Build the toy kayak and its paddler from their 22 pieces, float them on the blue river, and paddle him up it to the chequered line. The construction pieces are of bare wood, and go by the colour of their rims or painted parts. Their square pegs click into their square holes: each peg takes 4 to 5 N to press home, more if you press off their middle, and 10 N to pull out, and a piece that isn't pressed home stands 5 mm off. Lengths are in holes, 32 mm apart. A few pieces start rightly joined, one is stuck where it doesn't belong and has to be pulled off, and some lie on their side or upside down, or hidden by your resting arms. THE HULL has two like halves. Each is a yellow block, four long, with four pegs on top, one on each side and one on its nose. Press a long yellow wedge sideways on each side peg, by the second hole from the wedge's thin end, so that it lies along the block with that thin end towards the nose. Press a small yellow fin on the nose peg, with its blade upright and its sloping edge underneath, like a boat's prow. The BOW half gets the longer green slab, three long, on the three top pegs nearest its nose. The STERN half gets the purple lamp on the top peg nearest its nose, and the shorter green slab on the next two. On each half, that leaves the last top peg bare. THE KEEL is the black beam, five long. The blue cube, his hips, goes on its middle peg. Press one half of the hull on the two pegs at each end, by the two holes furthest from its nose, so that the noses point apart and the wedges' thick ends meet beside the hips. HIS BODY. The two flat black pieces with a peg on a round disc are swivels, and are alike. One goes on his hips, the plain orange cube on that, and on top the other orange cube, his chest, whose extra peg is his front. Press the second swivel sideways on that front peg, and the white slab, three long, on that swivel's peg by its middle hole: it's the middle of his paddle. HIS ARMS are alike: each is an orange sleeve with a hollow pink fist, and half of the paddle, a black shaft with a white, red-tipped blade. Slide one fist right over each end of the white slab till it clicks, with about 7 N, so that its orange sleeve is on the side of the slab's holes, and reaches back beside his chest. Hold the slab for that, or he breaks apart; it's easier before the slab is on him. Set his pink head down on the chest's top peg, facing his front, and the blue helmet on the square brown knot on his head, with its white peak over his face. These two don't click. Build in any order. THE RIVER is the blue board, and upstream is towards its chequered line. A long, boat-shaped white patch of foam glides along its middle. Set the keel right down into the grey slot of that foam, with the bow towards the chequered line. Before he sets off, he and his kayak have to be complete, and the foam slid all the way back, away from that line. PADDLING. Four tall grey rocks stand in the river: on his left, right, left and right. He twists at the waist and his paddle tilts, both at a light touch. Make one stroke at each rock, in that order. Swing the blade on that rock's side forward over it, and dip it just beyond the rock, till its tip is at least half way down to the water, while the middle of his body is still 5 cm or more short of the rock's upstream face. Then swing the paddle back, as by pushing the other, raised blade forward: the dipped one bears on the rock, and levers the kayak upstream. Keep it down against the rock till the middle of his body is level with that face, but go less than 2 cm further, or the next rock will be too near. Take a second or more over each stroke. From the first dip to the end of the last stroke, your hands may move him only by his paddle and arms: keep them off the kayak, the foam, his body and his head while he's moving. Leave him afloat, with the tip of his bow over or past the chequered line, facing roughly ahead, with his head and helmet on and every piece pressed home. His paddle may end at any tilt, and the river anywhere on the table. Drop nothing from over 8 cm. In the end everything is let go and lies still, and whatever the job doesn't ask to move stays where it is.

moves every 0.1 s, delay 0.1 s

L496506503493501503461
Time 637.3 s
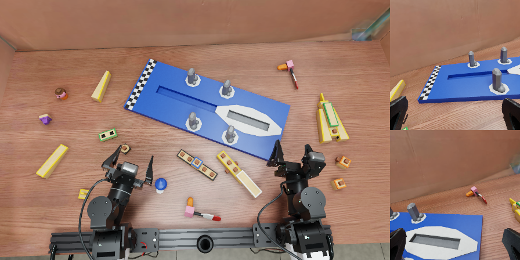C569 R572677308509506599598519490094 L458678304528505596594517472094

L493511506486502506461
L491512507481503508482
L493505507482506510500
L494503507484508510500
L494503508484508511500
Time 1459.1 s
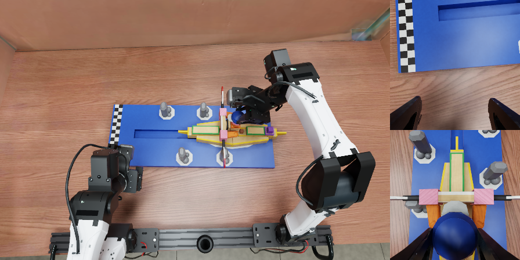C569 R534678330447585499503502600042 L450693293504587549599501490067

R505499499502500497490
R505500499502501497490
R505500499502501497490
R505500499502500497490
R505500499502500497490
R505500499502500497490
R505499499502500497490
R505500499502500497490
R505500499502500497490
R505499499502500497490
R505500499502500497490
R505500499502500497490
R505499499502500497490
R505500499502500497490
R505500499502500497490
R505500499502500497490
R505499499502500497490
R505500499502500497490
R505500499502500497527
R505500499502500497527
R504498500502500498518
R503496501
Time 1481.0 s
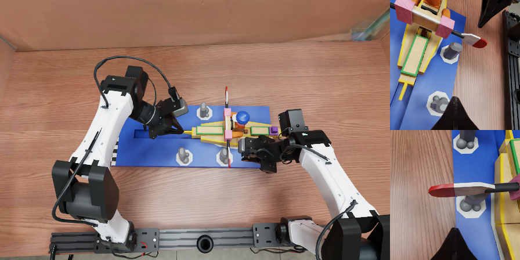C569 R536694301435576505505498600000 L492676317573566483515460409000

R465504501498506500500 L503501499
R466505499494513499500 L503501499
R473505503493519498500 L503501499
R479504506493521498500 L503501499
R485505507494521497500 L503501499
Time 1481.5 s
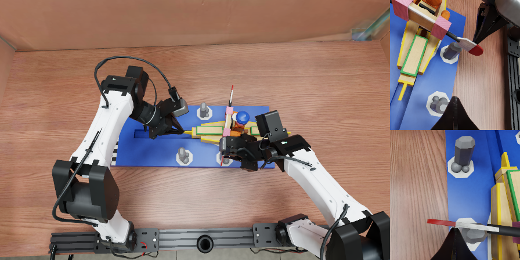C569 R522694303434574510512497599000 L492677317573566483515460410000

R493505504494517497500 L503501498
R496504505496515497500 L503501498
R497503507498514498500 L503501498
R496503506499512498500 L502501498
R497504505498511498500 L502501498
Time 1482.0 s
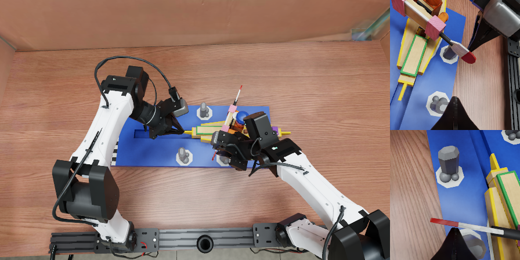C569 R518694306436575517527501596000 L492677317573566483515460410000

R496504506498510498500 L502501499
R496504506499510498500 L502501499
R496504507499510498500 L502501499
R498505505499508497500 L502501499
R501505503499506497500 L502501499
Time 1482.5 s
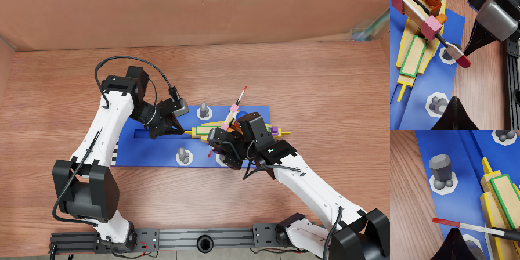C569 R516694307438575522534501594000 L492676317573566483515460410000

R501504503499505498500
R501503503500504498500
R501503503500503498500
R501503503501503498500
R501503503501503498500
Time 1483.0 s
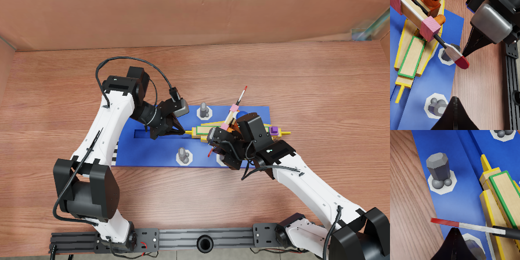C569 R516695308439576522536502593000 L492677317574565482514459410000

R501502502501503499500
R500502502
R500502502
R501503501
R501503501
R501503501
R501503501
R501503501
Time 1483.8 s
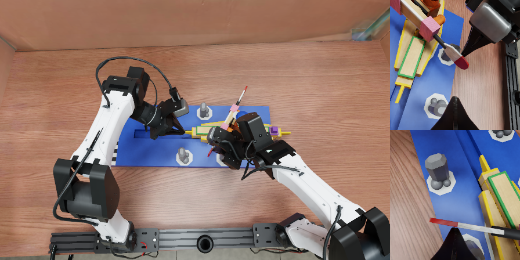C569 R516695308439576523537501593000 L492677317574565482514459410000

R501503500
R501503500
hold
hold
hold
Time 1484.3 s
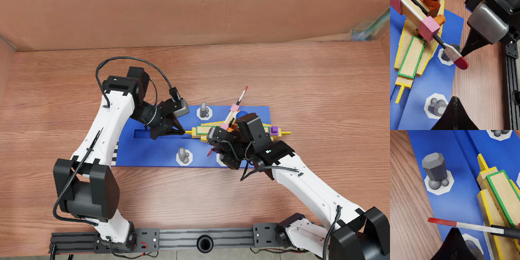C569 R516695308440576524538501592000 L492677317574565482514459410000

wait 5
R511493492499500500500
R523488483
R531477486501499498500
R532469496504498498500
R526469504506496499500
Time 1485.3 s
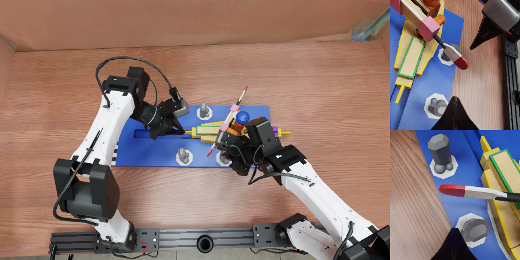C569 R526693302445581521541505591000 L492677317574565482514459410000

R525467514510495499500 L513504496
R528470517511494498500 L527508492
R532474519511494496500 L538508487
R524478516510494497500 L529500488498497500500
R521479522509493497500 L527495489498496500500
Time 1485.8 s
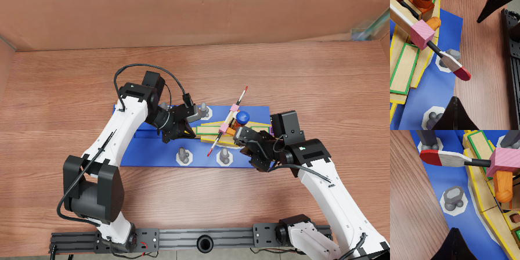C569 R539686306450583525541496591000 L504684314573565480510460409000

R522481528508494496500 L530495490499495500500
R525481534508494495500 L536497488499496500500
R519483526507495496500 L527496488497495501500
R517484530507495496500 L518501492497494501500
R517484536507496495500 L513506496499494501500
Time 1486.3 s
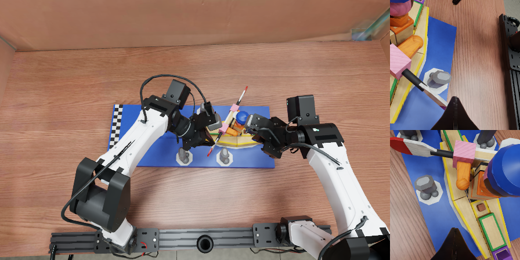C569 R546683315454584527538491592000 L516687311574564479510460409000

R520484543507497494500 L514511496499495502500
R516488531505497495500 L509506497499496502500
R515488532505497496500 L502509500500496502500
R515487536505498495500 L497515502500496502500
R517486545505498495500 L496520502500497502500
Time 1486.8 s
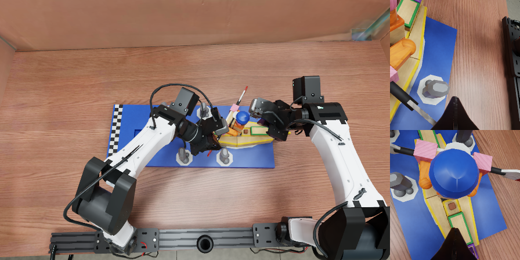C569 R551680329457585530535485592000 L520692309575564480511459409000

R514489532504499496500 L496514502500497502500
R514490533504499496500 L496517504500497503500
R514488537504499495500 L496520505500497502500
R516487546505499495500 L496525506500497503500
R514491532504499496500 L495520505499497503500
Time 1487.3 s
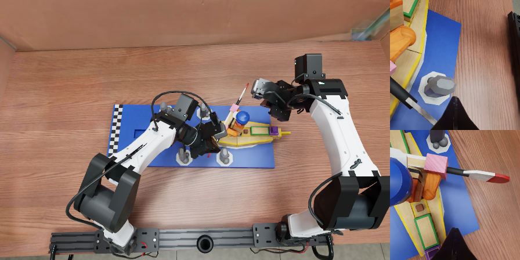C569 R555678345462587533533480592000 L520701308575564481511459409000

R511481524507499497500 L497521507499498503500
R508470520510499498500 L499522510500498502500
R507466520511499499500 L499524510501498502500
R501483512505499499500 L497515507
R497497505501499499500 L496507505
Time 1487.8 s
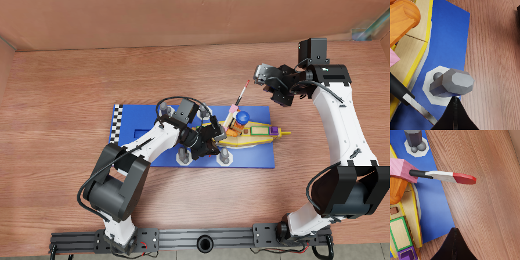C569 R555672351463584540532472590000 L520708309574564480512458410000

R495505502498500499500 L497502506501498502500
R493507501497500499500 L497501506
R493509501497500500500 L497501506502498502500
R494509501497501500500 L497501506502498501500
R495509500496501500500 L497501506502498502500
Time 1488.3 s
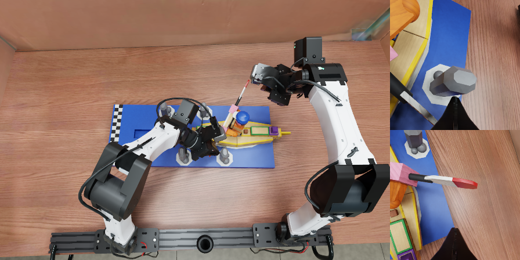C569 R553673351464585538531473591000 L520708309574564480512458410000

R494511499496501500500 L497501506
R495512499496500500500 L497501506
R496510499496500500500 L497501506
R498508500 L497501506
R500506500 L497501506
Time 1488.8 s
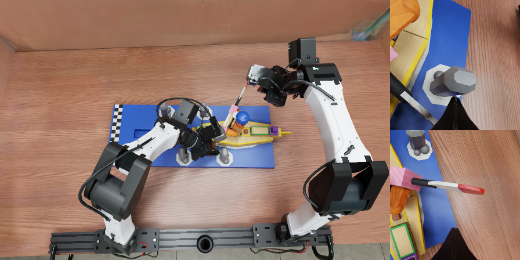C569 R551675351464586536531475592000 L520708309574564480512458410000

R500504500 L497500506
R500504500 L498499505
R500504500 L499499504
R500504500 L499498504
R500504500 L499498504
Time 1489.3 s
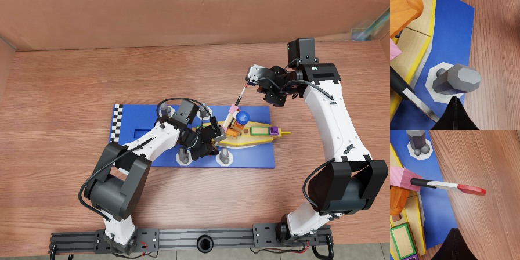C569 R551675351464586536531475592000 L520709310573566481513459410000

R500504500 L499498504
R500503500 L499498504
L499498504
L499498503
L499498503
L500498503
L500498502
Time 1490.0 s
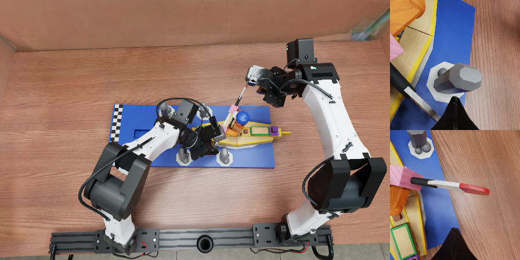C569 R551677351464587534531477592000 L520709310573566481514459410000

L500498502
R500498501 L500498502
R500498501 L500497502
R500498501 L500498502
R500498501 L500498502
R500498501 L500498502
R500498501 L500498502
R500498501 L500498502
R500498501 L500498502
R500498501 L501498502
R500498501 L501498501
R492502507 L495485496
R485505513 L490472491499500499500
R483507514 L489467491
R484505512 L489458499506501497500
R486501511501499499500 L488455503507503497500
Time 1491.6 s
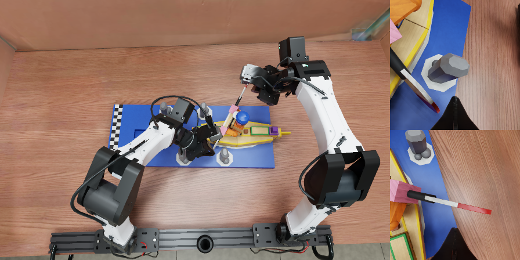C569 R546679353463587532531479593000 L515703308572567480517455412000

R486498510502498499500 L488453507509503497500
R485499508502495499500 L485454514516505496500
R484500505501493499500 L481456515520507496500
R484500504501491499500 L478460516522507497500
R483501502501490499500 L477461517524508498500
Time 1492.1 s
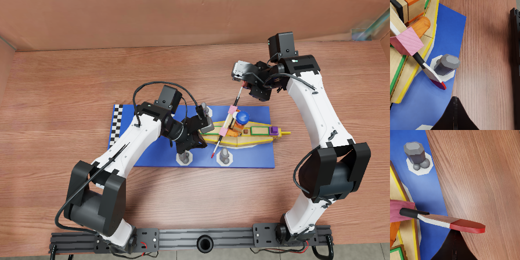C569 R540679356462587531526478594000 L507688312572568486515464408000

R482500501501489500500 L476461517525509499500
R481500500501489500500 L477462516525509499500
R480500500501489501500 L477461516525509500500
R479500499501489501500 L476461515525509500500
R479500498501489501500 L477461515524508500500
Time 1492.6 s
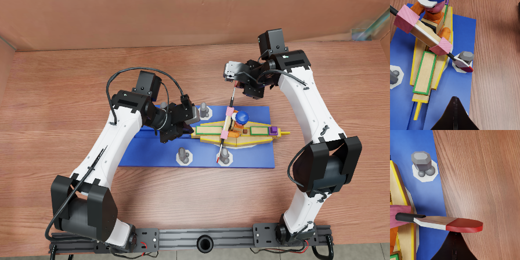C569 R534679357460588527516477596000 L497676320572570498510487401000

R478499497501490501500 L476461514524509500500
R478499497501490501500 L476461514524509500500
R479499497501490501500 L477462514524509500500
R478500497501490502500 L477462513524509500500
R478500496501490502500 L477461512524509500500
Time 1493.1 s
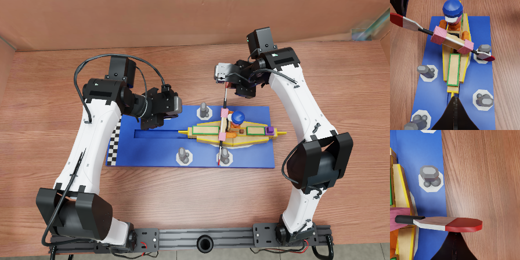C569 R527679356458587524506477597000 L484662328571569513504515401000

R479500495500490502500 L478463512523509500500
R476500495500489501500 L490468508518508498500
R474500494500489501500 L502473503513508495500
R473500494501488501500 L500494506508507496500
R474500493501489502500 L493511511505505498500
